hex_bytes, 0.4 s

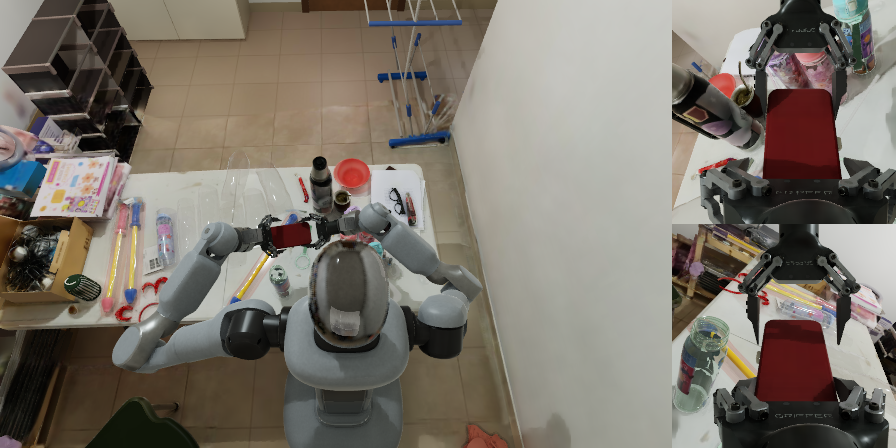R -143 1155 590, -87 48 7, -16 -42 89, 82. L -197 1150 585, 50 74 44, 16 42 -89, 101. Camera 1410, -1 88 48, 100 1 0

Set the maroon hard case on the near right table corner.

77C7DE6FD7EA83681397C7998006F8800800800012
